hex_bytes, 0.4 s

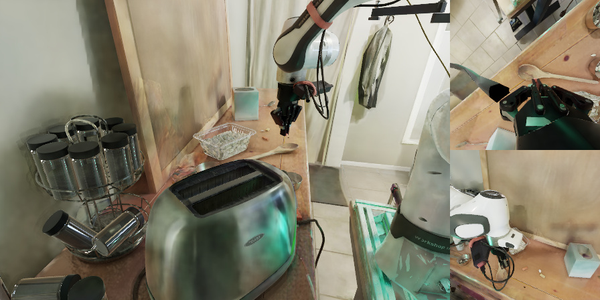R 198 334 839, -1 100 1, -79 0 -61, 9. Camera 405, -1 43 90, 100 2 0

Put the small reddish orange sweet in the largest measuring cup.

7FDA677CB7F9800827FFF
